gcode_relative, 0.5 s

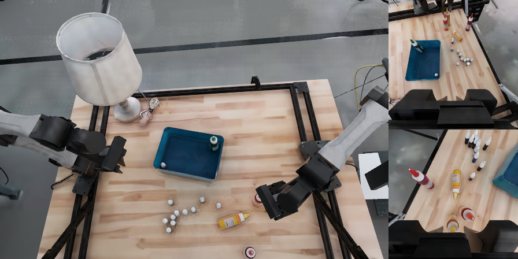R -154 -261 94, -18 45 -87, 93 37 0, 53. L -57 252 222, -16 -55 -82, -96 26 1, 22. Camera -315 -61 1001, 45 8 -89, 0 -100 -9

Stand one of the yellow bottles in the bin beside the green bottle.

T1 G91 G1 X-0.2 Y0.2 Z1.5 A0.3 B0.3 C0.0 S0.0
T2 G91 G1 X0.0 Y0.0 Z0.0 A0.0 B0.0 C0.0 S22.2
